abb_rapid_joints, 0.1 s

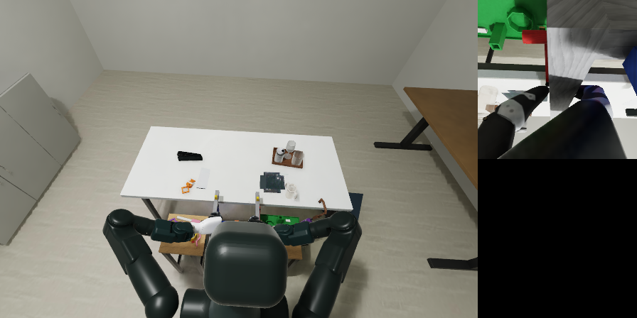R joints -86 -48 114 -31 -76 14 16, 386 -78 86, 64 5 -77, -9 100 -1, 20, tips 7 77 187, 23 118 186, 7 87 132, -14 98 127, -34 112 121. L joints -76 59 -105 -35 92 9 -12, 387 144 83, 63 -3 -78, -1 -100 3, 20, tips 11 103 181, 1 132 194, 15 94 146, 37 102 140, 57 114 132. Camera -41 1 1134, 62 4 -78, 10 -99 2
T_ROB_R: MoveAbsJ [-86.4,-48.4,113.5,-30.7,-76.4,14.4,16.2], vmax, fine, tool0;
T_ROB_R: g_MoveTo 20.5;
T_ROB_R: Set_thumb [6.9,76.7,187.0];
T_ROB_R: Set_index [23.4,118.5,185.6];
T_ROB_R: Set_middle [7.1,87.2,131.5];
T_ROB_R: Set_ring [-14.5,98.2,126.8];
T_ROB_R: Set_little [-33.7,112.3,121.1];
T_ROB_L: MoveAbsJ [-76.2,58.5,-105.2,-35.1,91.9,8.7,-12.3], vmax, fine, tool0;
T_ROB_L: g_MoveTo 19.6;
T_ROB_L: Set_thumb [10.9,103.1,181.3];
T_ROB_L: Set_index [1.2,132.2,194.2];
T_ROB_L: Set_middle [15.2,93.6,145.7];
T_ROB_L: Set_ring [37.0,102.3,139.8];
T_ROB_L: Set_little [57.2,113.7,131.5];

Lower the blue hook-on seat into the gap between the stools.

T_ROB_R: MoveAbsJ [-83.1,-47.1,113.4,-28.7,-77.9,15.5,16.6], vmax, fine, tool0;
T_ROB_R: g_MoveTo 0.0;
T_ROB_R: Set_thumb [6.9,76.9,186.9];
T_ROB_R: Set_index [23.4,118.2,185.5];
T_ROB_L: MoveAbsJ [-71.5,57.6,-102.3,-33.6,94.4,7.8,-13.1], vmax, fine, tool0;
T_ROB_L: g_MoveTo 0.0;
T_ROB_L: Set_thumb [11.0,103.2,181.2];
T_ROB_L: Set_index [1.2,131.9,194.2];
